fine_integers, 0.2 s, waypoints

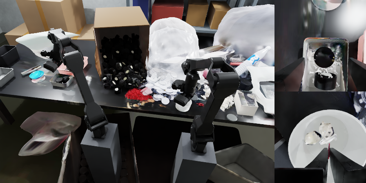R 235 -176 42, 3 3 -100, 86 -51 1, 1. L 337 599 114, 2 43 -90, 100 -3 1, 53. Camera -485 -30 714, 75 12 -65, 16 -99 0
23465,-17584,4154,-27228,-15472,-558,132,33664,59928,11373,-20102,-19580,-4593,5342

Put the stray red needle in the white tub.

23442,-17614,3665,-27192,-15418,-476,0,33668,59930,11396,-20089,-19601,-4624,5484
